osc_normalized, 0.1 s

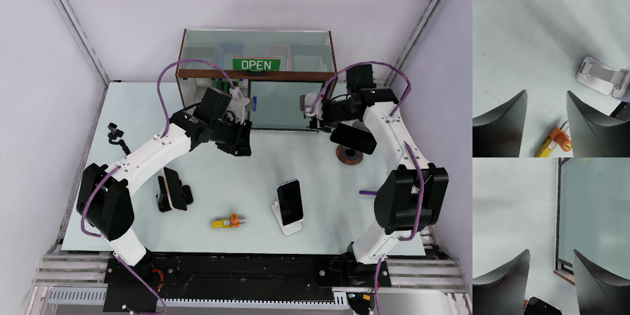R 396 -185 216, 29 73 -62, 91 0 42, 41. L 314 7 184, 31 -63 -71, -62 -70 36, 39. Camera -169 6 955, 51 2 -86, 2 -100 -2

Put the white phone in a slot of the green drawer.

[-0.002, 0.006, -0.010, 0.000, 0.000, 0.000, 0.08, -0.101, -0.058, 0.019, -0.053, 0.027, -0.100, 0.07]
